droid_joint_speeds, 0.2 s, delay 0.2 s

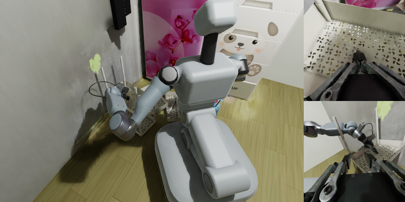R joints -26 54 -49 116 50 -10 -22, 205 217 442, -15 98 -16, 97 11 -23, 42. L joints 117 -40 -68 -109 -26 24 45, 316 415 290, 53 -35 -77, -57 -82 -1, 0. Camera -652 442 1299, 66 -15 -74, -23 -97 0

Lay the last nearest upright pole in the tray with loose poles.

[0.05, 0.69, -0.19, -0.54, -0.30, 0.37, -0.23, 0.58, 0.00, 0.00, 0.00, -0.01, 0.00, 0.00, -0.01, 1.00]
